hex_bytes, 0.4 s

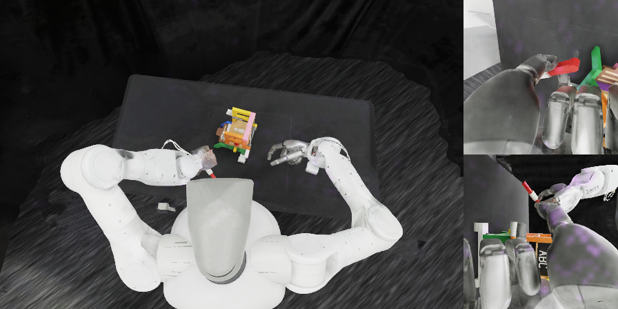R 152 1109 316, -83 25 -51, 20 -71 -67, 32, tips -46 -75 199, -44 -115 199, -24 -78 98, -3 -82 92, 18 -87 80. L -121 1142 309, -22 96 17, 71 3 70, 9, tips -40 84 192, -41 101 193, -25 75 101, -5 78 96, 15 80 86. Camera 1288, -1 96 30, 100 1 0

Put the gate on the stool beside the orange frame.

8348327F376E847861A378008008008008008008008008008008008008008008007658E576F7D485385BFFF800800800800800800800800800800800800800800800
